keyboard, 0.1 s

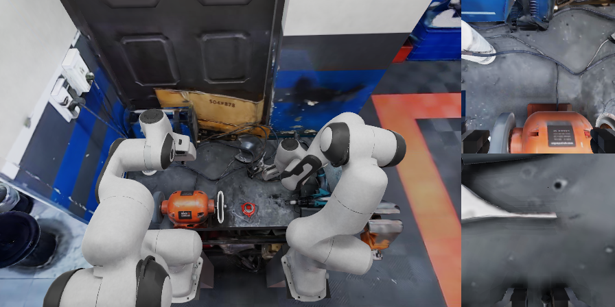R 223 1169 551, 0 100 -1, 91 0 40, 18. L -248 862 463, -2 100 -1, 100 2 1, 78. Camera 1181, -2 87 50, 100 2 0

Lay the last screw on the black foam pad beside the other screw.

R> x1
